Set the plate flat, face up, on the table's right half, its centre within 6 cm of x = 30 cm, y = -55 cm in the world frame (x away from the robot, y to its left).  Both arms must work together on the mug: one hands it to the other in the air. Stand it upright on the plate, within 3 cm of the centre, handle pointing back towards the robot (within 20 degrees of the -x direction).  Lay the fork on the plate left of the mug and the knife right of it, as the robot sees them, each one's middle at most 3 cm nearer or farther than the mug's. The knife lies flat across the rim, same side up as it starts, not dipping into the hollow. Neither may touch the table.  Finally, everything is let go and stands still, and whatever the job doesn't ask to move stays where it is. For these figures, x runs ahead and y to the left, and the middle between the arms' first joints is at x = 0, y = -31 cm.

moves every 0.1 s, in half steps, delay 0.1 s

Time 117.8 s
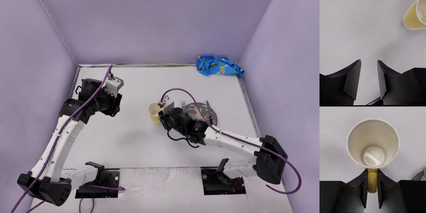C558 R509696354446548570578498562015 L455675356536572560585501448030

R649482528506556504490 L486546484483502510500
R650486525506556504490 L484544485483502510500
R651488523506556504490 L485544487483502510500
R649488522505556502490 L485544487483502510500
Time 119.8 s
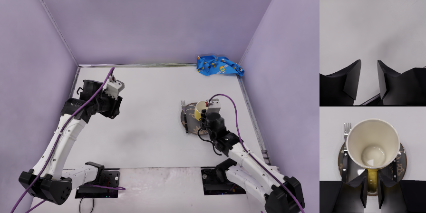C558 R563706359497547588600497505015 L454679354535576555585500447030

R502480514511506504490 L497512497
R504480514511506504490 L497512497
R502480514511506504490 L497512497
R500482513511506504490 L497512497
R500480513511506504490 L497512497
R502480514511506504490 L497512497
R502480514511506504490 L497510497
R502480514511506504490 L497508497
R500480513511506504490 L497504499
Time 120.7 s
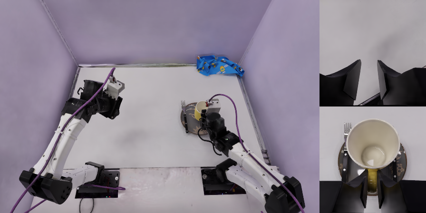C558 R563706359497547588600497505015 L454680354534577554585500447030

R500480513511506504490
R501480513511506504490
R502480514511506504490
R503486516511506504490
R502492519509506505490
R500506524509506505490
R501516526506506504490
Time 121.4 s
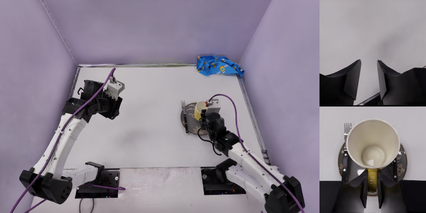C558 R563706360497547588600497505015 L453681354533577554585500447030

R501520526506504504490
R498516525509504505490
R497508521512502508490
R495506518514502507490
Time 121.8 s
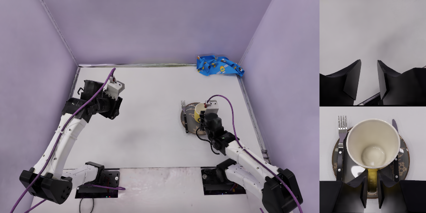C558 R564713361499550587600496504015 L453681354533577554585501447030

R495506513514502507490
R497506512514504507490
R497502512513504505490
R498502510511504504490
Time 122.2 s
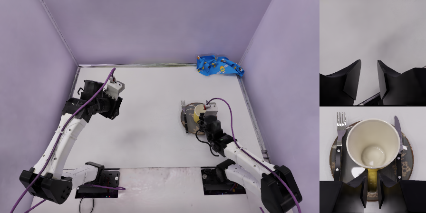C558 R563717361498548588600497504015 L453681354533577554585501447030

R500502509508504503490
R503500507505504502490
R503500505504504500522
R503500503503504501522
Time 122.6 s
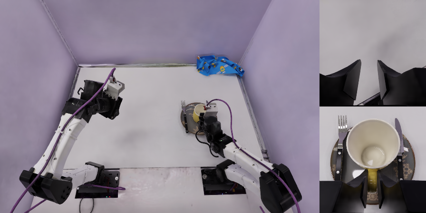C558 R563717362497546589600498504015 L453681354533577554585501447030

R502500504503504501520
R506508499
R505510497
R505510497
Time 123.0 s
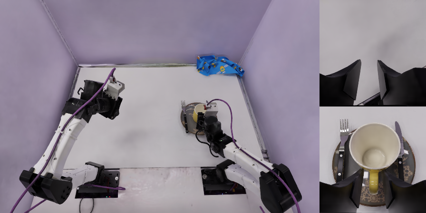C558 R563716362497544590600499504036 L453681354533577554585501447030

R507510497
R507506490
R507502486
R506488471
R508480455492504497500
R511456447482504495500
R514434445472506493500
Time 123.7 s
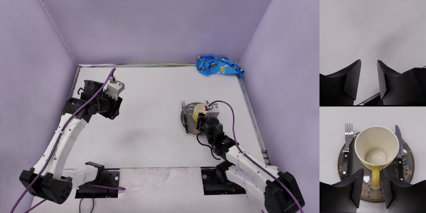C558 R562711360495541591600501505036 L453681354533577554585501447030

R518414448463508491500
R519418441456506490500
R523452441454506486500
R522486443456504485500
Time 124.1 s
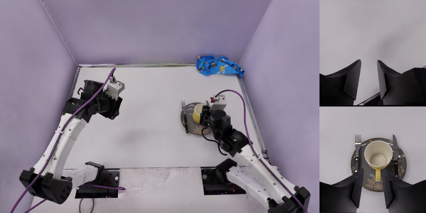C558 R561688356494543590600505504036 L453681354533577554585501447030

R519526451460504485500
R515536460468502488500
R511532471478502490500
R508520479484500494500
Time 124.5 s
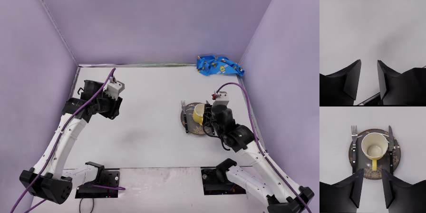C558 R563687352498555584600501502036 L453681354533577554585501447030

R504512485489500496500
R503510488491500495500
R504508489492500497500
R504508489492502497500
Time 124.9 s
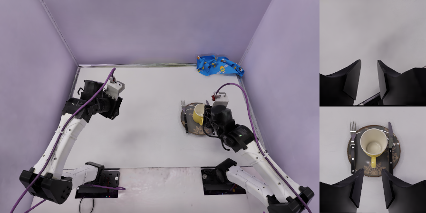C558 R563688351498557582600501502036 L453681354533577554585501447030

R504508489492502497500
R504508489491502495500
R504508489491502495500
R504508489492502497500
R505506491494502496500
R505506491494502496500
R505506491494502496500
R505506491494502496500
R505506491494502496500
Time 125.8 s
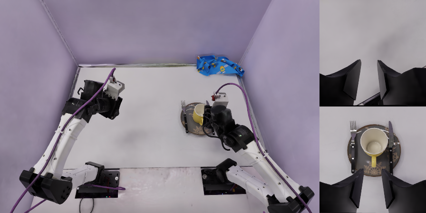C558 R563688351498557582600501502036 L453681354533577554585501447030

R505506491494502496500
R504504494494502496500
R505502497
R504502500
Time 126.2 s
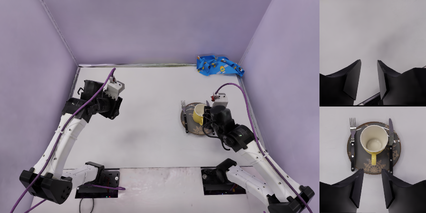C558 R563689350498559581600500503036 L453681354533577554585501447030

R504500500
R504500500
R504500500
R504500500
hold
hold
R504500500
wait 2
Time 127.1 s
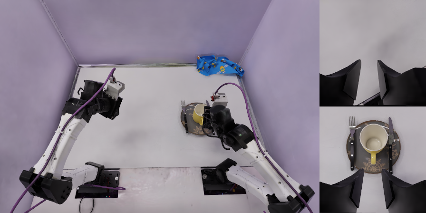C558 R563689349498560580600500503036 L453681354533577554585501447030

hold
hold
hold
hold
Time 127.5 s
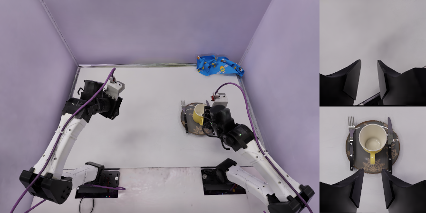C558 R564689349499560580600499502036 L453681354533577554585501447030

hold
hold
hold
hold
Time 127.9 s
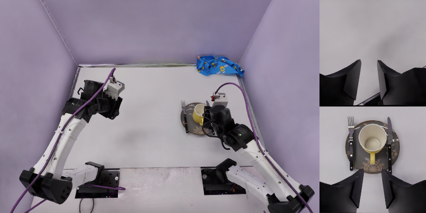C558 R564689349499560580600499502036 L453681354533577554585501447030

hold
hold
hold
hold
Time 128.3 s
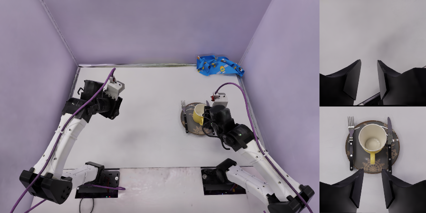C558 R564689349499560580600499502036 L453681354533577554585501447030

done
